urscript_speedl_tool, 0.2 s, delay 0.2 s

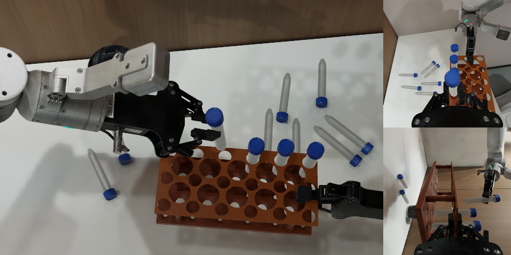R 153 747 245, -99 0 14, 0 -100 -1, 4. L 20 649 302, 90 43 2, -2 8 -100, 14. Camera 970, 0 91 42, 100 0 0

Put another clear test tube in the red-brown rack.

speedl(in_tool([0.000, 0.000, 0.000, 0.00, 0.00, 0.00]), a=5) # right
rq_move(255) # right
speedl(in_tool([-0.004, 0.004, 0.030, 0.01, 0.10, -0.10]), a=5) # left
rq_move(255) # left
